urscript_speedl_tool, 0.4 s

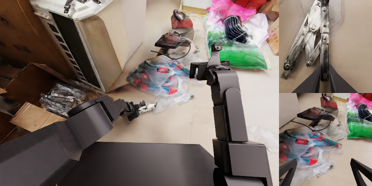R 296 413 385, 10 53 84, 99 -13 -3, 99. L 6 770 298, 49 85 19, 36 0 -93, 15. Base. Camera 795, 2 86 51, 100 -2 0

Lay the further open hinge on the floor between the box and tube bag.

speedl(in_tool([0.001, 0.000, -0.001, 0.00, 0.00, 0.00]), a=5) # right
rq_move(3) # right
speedl(in_tool([0.007, -0.007, -0.003, 0.00, 0.01, 0.01]), a=5) # left
rq_move(99) # left
set_base([0.000, 0.000, 0.000])
